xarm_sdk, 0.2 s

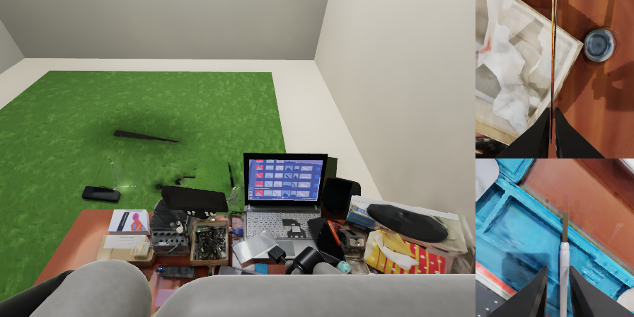R 298 -114 28, 5 5 -100, 61 -79 -1, 19. L 128 290 76, -2 -19 -98, -100 4 1, 5. Base. Camera 64 60 864, 70 0 -72, 0 -100 0
right.set_servo_cartesian([297.9, -113.9, 27.7, -179.6, -4.1, 37.4])
right.set_gripper_position(184)
left.set_servo_cartesian([127.7, 290.3, 76.4, 179.4, -10.8, -92.0])
left.set_gripper_position(47)
base.move(0.0, 0.0, 0.0)

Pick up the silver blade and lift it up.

right.set_servo_cartesian([299.8, -112.6, 20.5, -179.6, -4.3, 37.4])
right.set_gripper_position(174)
left.set_servo_cartesian([132.0, 291.5, 71.2, 179.8, -10.6, -92.0])
left.set_gripper_position(0)
